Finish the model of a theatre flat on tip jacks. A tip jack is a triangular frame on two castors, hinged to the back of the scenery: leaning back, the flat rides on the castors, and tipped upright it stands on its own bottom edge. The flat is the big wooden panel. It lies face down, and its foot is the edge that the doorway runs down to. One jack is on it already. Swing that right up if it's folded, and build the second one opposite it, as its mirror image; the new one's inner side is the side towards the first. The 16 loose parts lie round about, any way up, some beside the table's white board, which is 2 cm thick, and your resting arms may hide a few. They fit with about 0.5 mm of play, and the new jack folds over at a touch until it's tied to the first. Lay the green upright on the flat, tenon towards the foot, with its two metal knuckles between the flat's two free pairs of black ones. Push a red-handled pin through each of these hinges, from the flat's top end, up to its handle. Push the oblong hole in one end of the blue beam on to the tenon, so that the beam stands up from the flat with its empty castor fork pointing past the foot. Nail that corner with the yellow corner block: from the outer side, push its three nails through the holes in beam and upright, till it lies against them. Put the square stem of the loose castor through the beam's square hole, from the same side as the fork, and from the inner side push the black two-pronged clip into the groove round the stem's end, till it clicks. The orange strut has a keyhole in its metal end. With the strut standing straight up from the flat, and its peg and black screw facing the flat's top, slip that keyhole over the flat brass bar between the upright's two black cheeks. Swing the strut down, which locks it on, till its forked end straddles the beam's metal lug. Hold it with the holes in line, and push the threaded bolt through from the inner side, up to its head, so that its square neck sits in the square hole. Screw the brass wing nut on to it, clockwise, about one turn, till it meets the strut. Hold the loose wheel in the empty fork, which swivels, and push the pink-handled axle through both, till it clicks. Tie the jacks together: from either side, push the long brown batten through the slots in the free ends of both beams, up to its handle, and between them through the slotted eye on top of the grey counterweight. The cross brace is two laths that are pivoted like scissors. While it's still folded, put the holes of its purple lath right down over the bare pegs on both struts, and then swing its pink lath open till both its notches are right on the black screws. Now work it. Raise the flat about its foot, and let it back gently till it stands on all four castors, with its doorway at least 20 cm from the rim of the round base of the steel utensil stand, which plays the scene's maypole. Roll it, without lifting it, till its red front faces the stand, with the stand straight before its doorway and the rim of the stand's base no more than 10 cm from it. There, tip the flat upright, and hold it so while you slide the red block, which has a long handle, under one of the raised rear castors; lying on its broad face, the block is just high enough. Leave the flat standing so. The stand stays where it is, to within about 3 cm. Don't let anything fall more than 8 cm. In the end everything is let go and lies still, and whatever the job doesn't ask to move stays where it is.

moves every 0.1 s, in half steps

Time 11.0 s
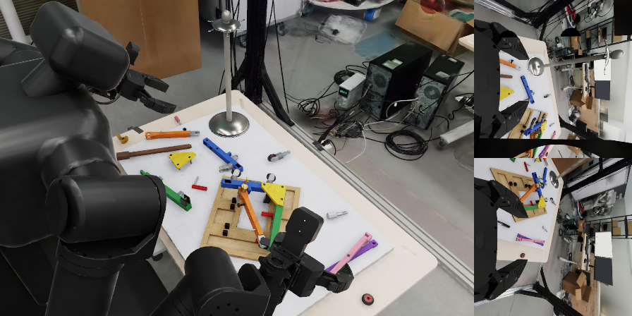C544 R548689374550558564579501438108e444675304 L456692511578557525531499405108e350677441

R488512475491490509500 L478500502501510512500
R476522448483480515500 L456502501500522522500
R492516448485488509500 L462500507501516518500
R490520449485488511500 L460504507499514518500
R476524444481478517500 L452504500498522524500
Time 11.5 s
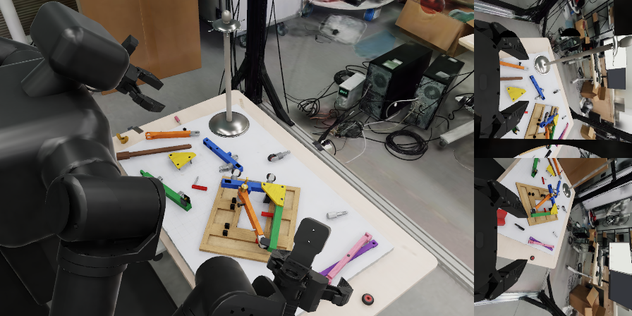C544 R542694365532570564587505451108e450669293 L448692511572569513515502401108e343669452

R488518449485486511500e526456444 L462502507501514518500
R488518449485486511500 L462504505501514518500
R479524439479480516500 L452506500500522524500
R488518451485488511500 L462502507501514518500
R486518453485486511500 L460504507500514520500
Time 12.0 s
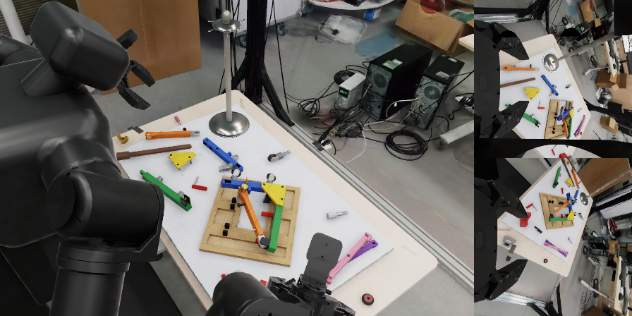C544 R538699353514581557593509463108e456657280 L438692511560580503500504400108e336657463

R478524442481480515500 L450504502500522526500
R488516453485486511500 L464502507501514518500
R486518451485486511500 L462504505499514518500
R480520445483480515500 L454502503500520522500
R486518451485486511500 L462502507501514518500
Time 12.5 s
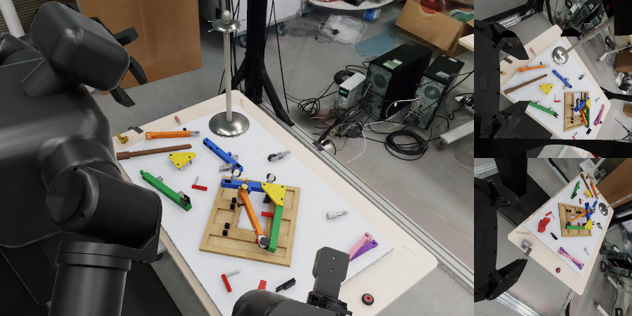C544 R533703342496588547596517476108e461646273 L429692512546589495483503401108e332645472

R496508476492496505500 L462504503499514518500
R499502492 L460502503500518520500
L462502507501516518500
L478502504501508510500
L482502501499506508500
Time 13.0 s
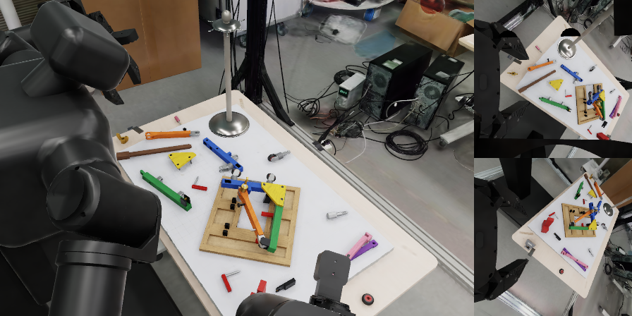C544 R532704339494589544596518478108e462644272 L421693512533594490471500404108e331637476

L480502502499508510500
L480502504501508510500
L482502501501506508500
L484502501501506508500
L484500501501506508500
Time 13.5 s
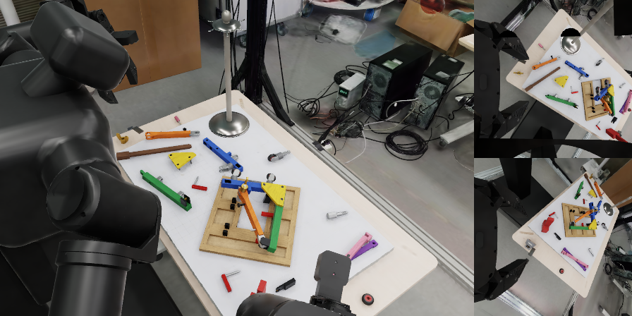C544 R532704339494590544596518478108e463644272 L416693513524596488465497406108e331633478

L486500501498506506500
L488502501498504506500
L492502503
hold
hold
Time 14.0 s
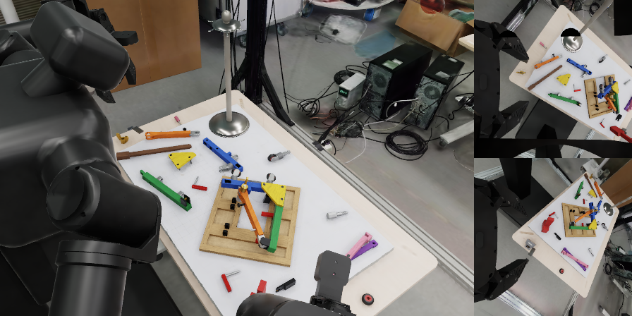C544 R532704339494590544596518478108e462644272 L415693513521597487462496407108e331632479

hold
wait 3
R489478537505494484460
R475456572510490469460
R468452579512488469460
R473460566510490473460
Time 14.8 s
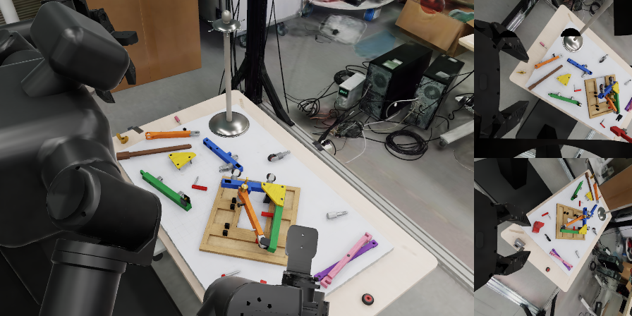C544 R529696351508587549599500484067e454647273 L415693513520597487463495407108e331632479

R476468556506492477472
R471482562508490477482
R469490571510488475492
R468498559509492483500
R466504559509492481500
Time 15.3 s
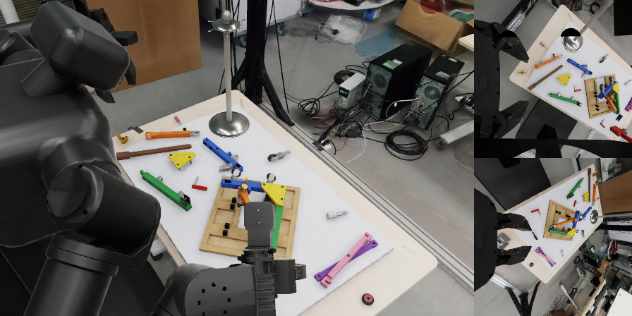C544 R525692365523580556597478490045e444648275 L415693513520597487463495407108e331632479

R467510567508490477500
R462516559507490483500
R463516561509490483500
R463516569508488479500
R462518559507490483500
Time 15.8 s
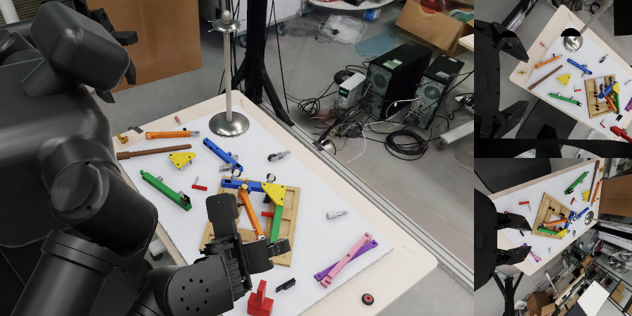C544 R520694381535569563591458495045e440644274 L415693513520597487463495407108e331632479

R462520559509490483500
R463520565508488479500
R462520557507490485500
R465516561509490483500e515524509
R467514569508490477500e515534517
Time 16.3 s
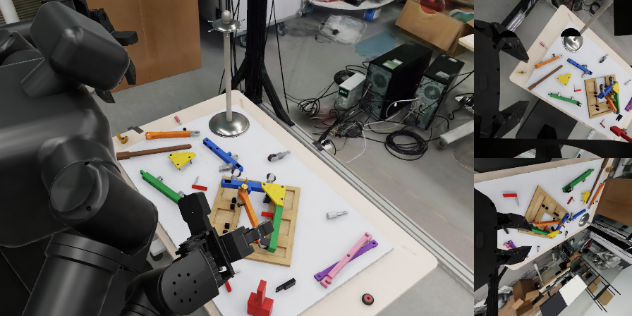C544 R514697395543557570580440499045e444646274 L415693513520597487463495407108e331632479

R468516561509490481500
R467514563509488481500
R469516567508490477500
R469512563509490481500
R471512562509490481500
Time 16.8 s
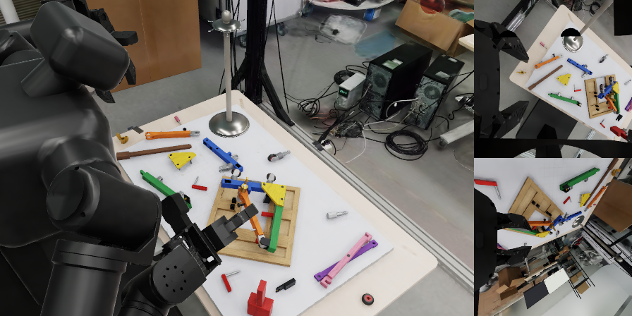C544 R508700408547544577568427501045e448654278 L415693513520597487463495407108e331632479

R471514566510490475500e497548540
R470516560508492479500
R472526556507492483500
R473530562508490479500
R475534562508490479500
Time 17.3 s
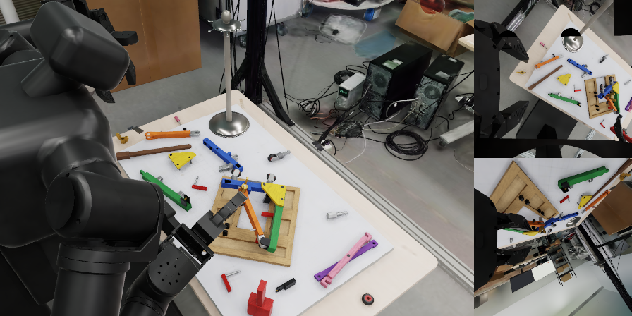C544 R502706424548527583550413499045e448666289 L415693513520597487463495407108e331632479

R474540560509492481500
R474546556509492481500
R474546552507492481500
R483530539503494488500
R484524533503494492500
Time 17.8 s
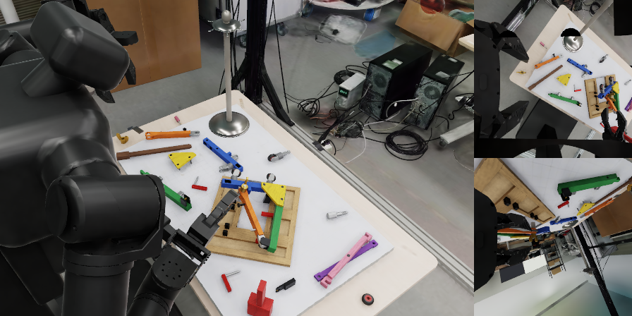C544 R498716435547516587536407497045e450674300 L415693513520597487463495407108e331632479

R484522531505494490500
R482524529503496490500
R484516527503496492500
R486512523504496496500
R489508519504496496500
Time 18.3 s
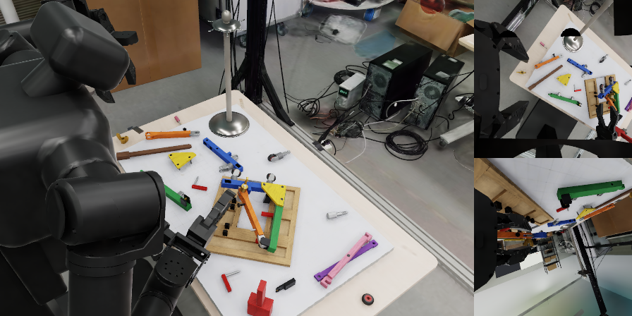C544 R497721439546510588529405496045e451678306 L414693513520597487463495407108e331632479

R487506517
R487506517502498496500
R487504515
R489504515502498498500
R491504515502496496500
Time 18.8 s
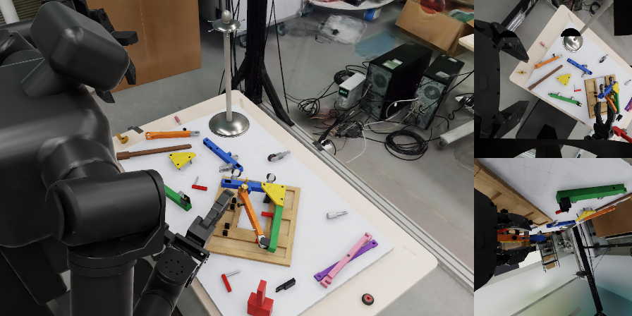C544 R496723441546508589527404495045e451679309 L414693513520597487463495407108e331632479

R491500511
R492496507
R490496507
R490496507
R490496507
R490496507
R490496507
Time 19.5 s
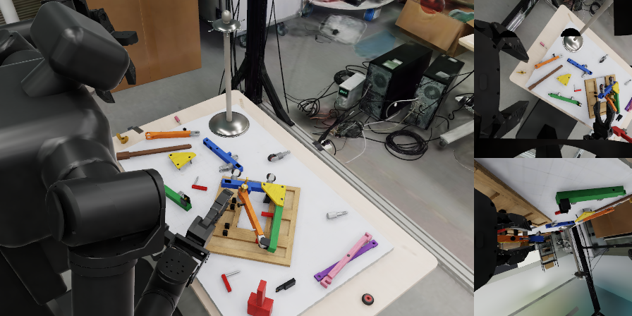C544 R495724442545508589526404495045e452679310 L414693513520597487463495407108e331632479

R494496504
R498498502
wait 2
R505500516
R512500529
R517498535
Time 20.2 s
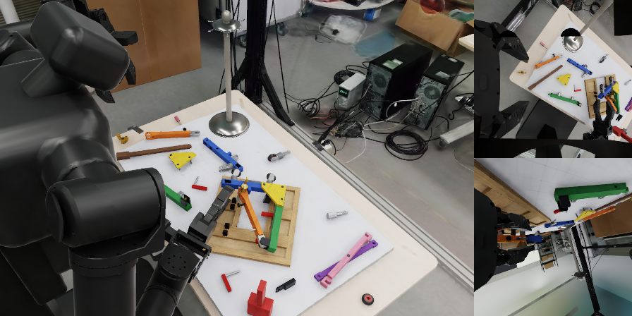C544 R496724446544507589526403495045e453680312 L414693513520597487463495407108e331632479

R514500529
R512502523
R505502514
R505500512
R503502512e519504509
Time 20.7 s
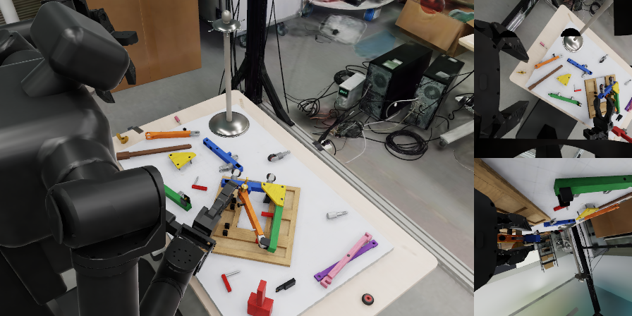C544 R499724451544507589526404495045e454682317 L414693513520597487463495407108e331632479

R505500514e523504510
R505500514
R507500512
R507502512
R503500508
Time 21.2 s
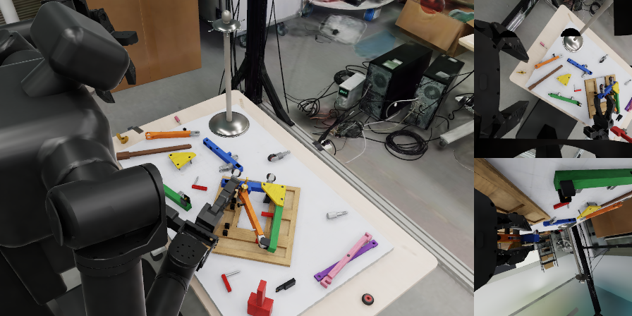C544 R500724454544507589525403495045e457683319 L414693513520597487463495407108e331632479

R498500504500500502494
R498500500500500502494
R498500500502500500488
R498500500500500500488
R498502500500500502488
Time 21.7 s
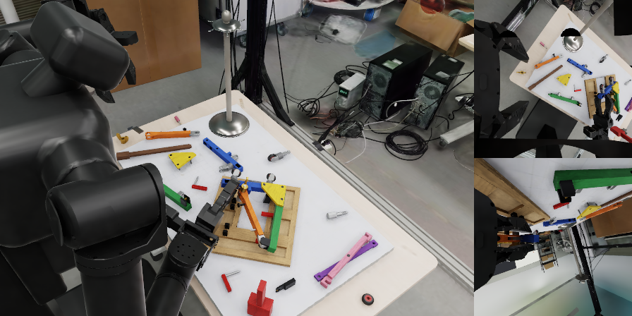C544 R500724454544507589526404495032e457683319 L414693513520597487463495407108e331632479

R498498500500500500488
R500500500500500500488
R500500500500500500488
R498500500500500500488
R498498500500500500489
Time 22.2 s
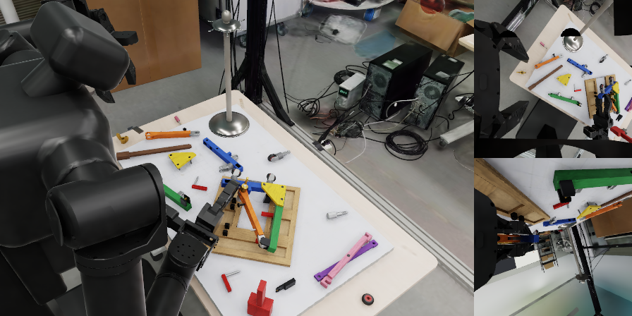C544 R500724454544507589526404495020e457683319 L414693513520597487463495407108e331632479

R500498500500500500494
R500498500500500500494
R498498502500500500494
R498498502500500500504
R500498500
R500498500
R510480499503500518500
R520462496507500534500
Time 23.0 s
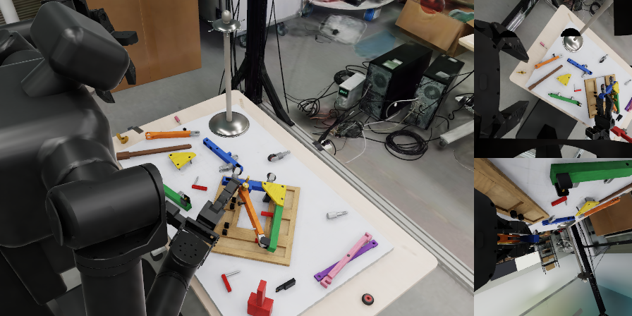C544 R501723454544508589531405494021e458683319 L414693513520597487463495407108e331632479

R527456492509502537500
R531458490509502537500
R535460489509500537500
R537462487509500537500
R541466487509502537500
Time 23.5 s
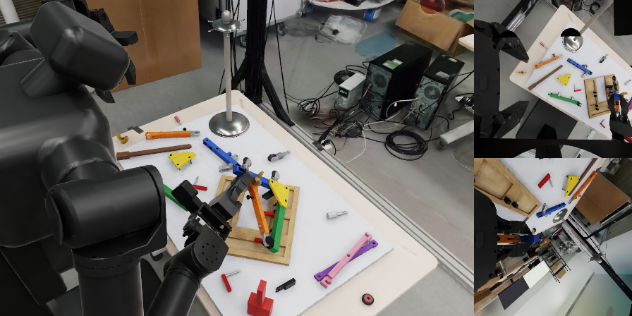C544 R509712453539517591565425486021e459681313 L414693513520597487463495407108e331632479

R543468487507502538500
R547472486507500538500e515494489
R549474486509500537500e517496493
R551478486507502538500
R553482486507502536500
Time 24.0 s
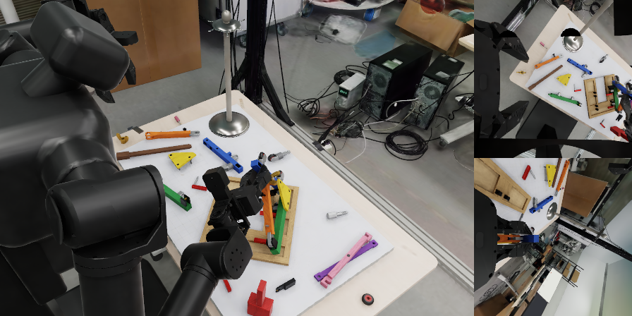C544 R518706451532522592585450483021e461680312 L414693513520597487463495407108e331632479

R555486486509502537500
R557488486507502538500
R555494486507502534500
R547496486506502528500
R539498489504502522500
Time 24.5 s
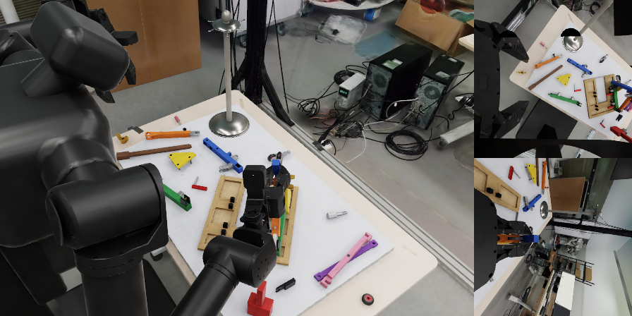C544 R530703448524525594596483480020e464681315 L414693513520597487463495407108e331632479

R525498492501502512500
R523500492501502510500e518498499
R525500492503502512500e520496498
R523500492503502512500
R521500492501502510500
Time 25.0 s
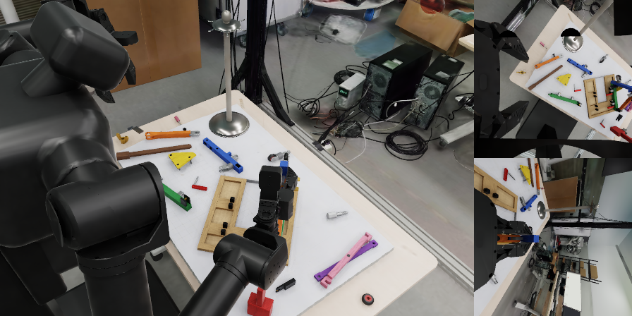C544 R534703447521526594598493480020e467681315 L414693513520597487463495407108e331632479

R521500492501500508500
R522500494503500508500
R521500492503502510500
R517500493500502506500
R512500495
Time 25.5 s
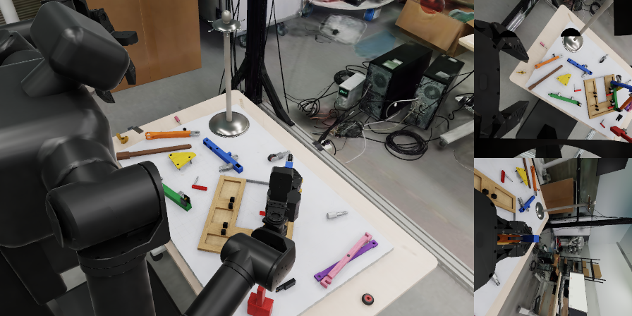C544 R536704447519526595598501480020e469681317 L414693513520597487463495407108e331632479

R510500495
R510500495
R510500495
R510500495
R508500495
R506500496
R504500498
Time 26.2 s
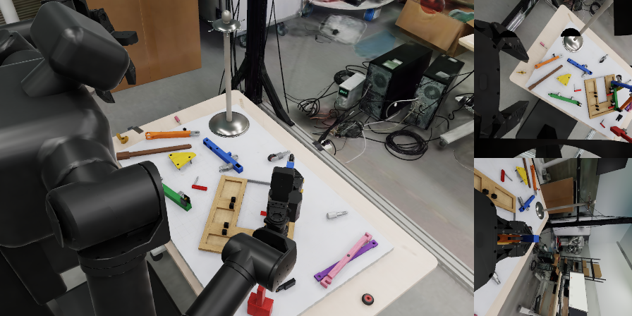C544 R537704446519526595598501480020e469681317 L414693513520597487463495407108e331632479

hold
R502500498500502500515
R502500498500502500515
R502500498500500500512
R498498500500500500505
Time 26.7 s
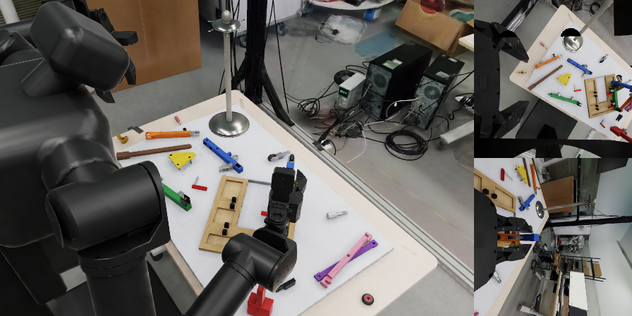C544 R538704446520526594598501479033e469681317 L414693513520597487463495407108e331632479

R498498500
R496498502
R496498502
R496498500
R496498500
R496498500
R496498500
R496498500
R496498502
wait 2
R492492473 L514514479500504496462
